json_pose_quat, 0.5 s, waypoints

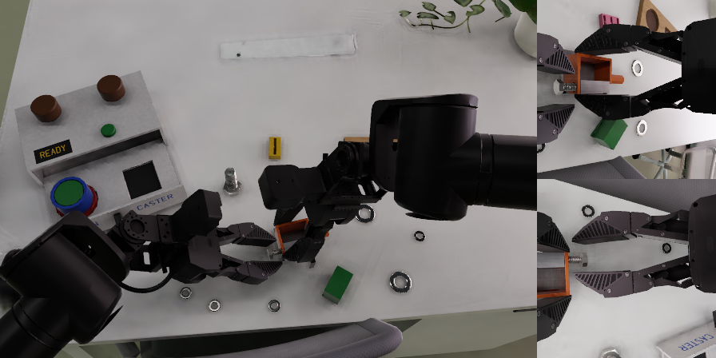R 416 -16 46, -6 37 -93, 99 16 0, 52. L 391 16 45, 12 -76 -64, -99 -16 0, 37. Camera 147 37 767, 47 -4 -88, -8 -100 0
{"right": {"position": [0.416, -0.016, 0.046], "rotation": [0.146, -0.636, -0.747, -0.125], "gripper": 0.052}, "left": {"position": [0.391, 0.016, 0.045], "rotation": [0.275, 0.690, -0.589, 0.320], "gripper": 0.037}}

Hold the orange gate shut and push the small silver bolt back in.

{"right": {"position": [0.416, -0.017, 0.046], "rotation": [0.146, -0.638, -0.745, -0.126], "gripper": 0.068}, "left": {"position": [0.388, 0.036, 0.062], "rotation": [0.275, 0.690, -0.588, 0.320]}}
